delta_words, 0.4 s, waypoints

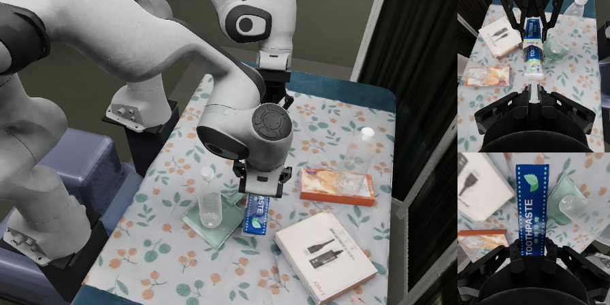R 80 762 607, 2 93 36, -99 -4 14, 51. L 105 728 777, -7 90 -43, -99 0 15, 16. Camera 903, 0 74 68, 100 0 0

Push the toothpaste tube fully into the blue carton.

R close 1 L left 2 down 9 near 18 tipaway 0 open 1
